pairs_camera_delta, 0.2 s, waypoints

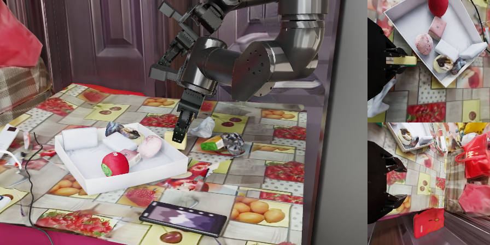R -76 -178 1483, -68 66 33, 11 -34 93, 66. L -12 37 1253, -31 88 37, 19 -33 93, 19. Camera 510, 1 -94 -35

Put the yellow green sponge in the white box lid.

R: position x=+0 y=+0 z=+0 grip=+1 | L: position x=-12 y=-46 z=-19 rotation rx=+0.4 ry=+3.7 rz=+1.2 grip=-19
